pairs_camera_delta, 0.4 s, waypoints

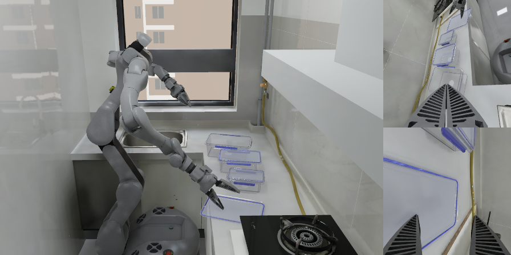R 191 359 1676, 78 62 1, 57 -71 -42, 118. L -14 -153 2306, 63 74 -24, -72 67 16, 0. Base. Camera 978, 0 -94 -34

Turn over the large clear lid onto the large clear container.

R: position x=-26 y=-4 z=-10 rotation rx=+0.1 ry=+2.7 rz=+1.7 grip=-50 | L: position x=+1 y=+0 z=+0 rotation rx=+0.0 ry=+0.2 rz=-0.2 | base forward=+0 left=+0 turn_left=+0.0
